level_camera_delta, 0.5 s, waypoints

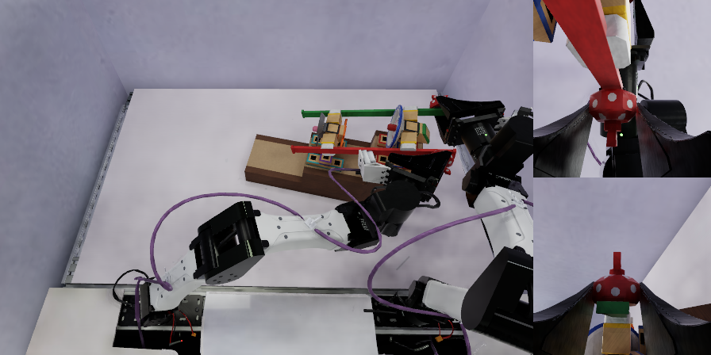R 396 556 512, -4 8 100, 23 97 -7, 42. L 347 555 361, 57 -5 82, -18 -98 7, 42. Camera 836, -2 86 51, 100 2 0

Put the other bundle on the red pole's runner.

R499503501499499500537 L500501498500499499458
